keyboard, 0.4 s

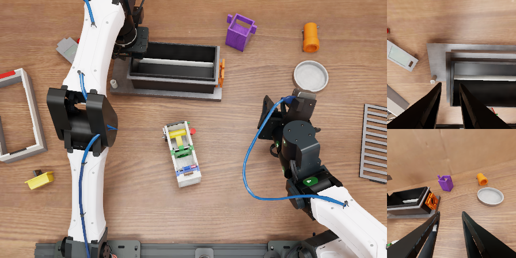R 197 751 313, -9 38 92, 97 26 -1, 40. L -149 784 447, 0 100 1, 100 0 -6, 32. Camera 895, 1 95 31, 100 -1 0

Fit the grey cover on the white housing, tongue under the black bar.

R> x1 L> f11
